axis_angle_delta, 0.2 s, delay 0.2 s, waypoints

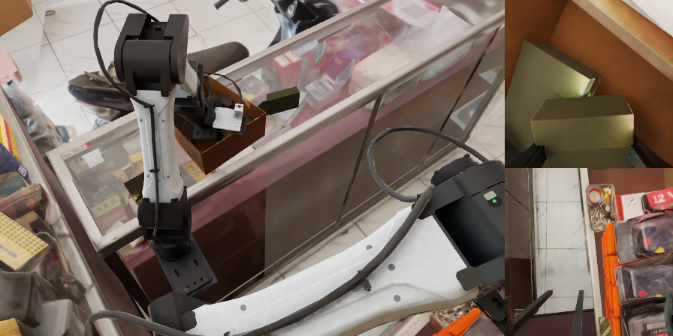R 276 -192 507, 48 -1 -88, 1 -100 2, 98. L 255 423 129, 49 5 -87, -58 -72 -38, 47. Camera -33 -198 957, 29 48 -83, 85 -52 0

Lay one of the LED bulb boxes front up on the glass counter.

right position: 0.3 6.7 -3.5; rotation: -0.20 -0.34 0.92 29.5; gripper: 9.0
left position: 2.0 0.3 1.7; rotation: -0.58 -0.18 0.80 21.0; gripper: 4.4
